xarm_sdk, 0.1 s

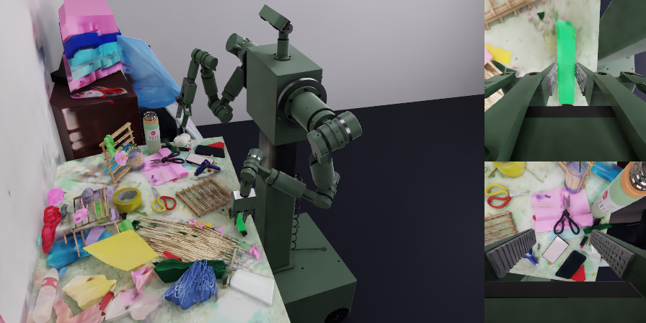R 371 -427 226, 30 2 -95, 2 -100 -1, 85. L 268 120 28, -3 -36 -93, -99 10 -1, 30. Base. Head 0 52. Camera 745 1442 1288, -29 -77 -56, -94 35 0
right.set_servo_cartesian([371.4, -426.6, 226.3, -179.3, -17.5, 0.8])
right.set_gripper_position(850)
left.set_servo_cartesian([268.5, 120.2, 27.8, -179.6, -20.9, -96.1])
left.set_gripper_position(300)
base.move(0.0, 0.0, 0.0)
head.move(0.0, 51.9)

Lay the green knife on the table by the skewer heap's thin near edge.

right.set_servo_cartesian([371.4, -426.5, 226.3, -179.3, -17.4, 0.9])
left.set_servo_cartesian([268.0, 120.1, 25.3, -179.5, -20.9, -96.0])
left.set_gripper_position(0)
base.move(-0.1, -0.1, 0.0)
head.move(0.0, 51.8)
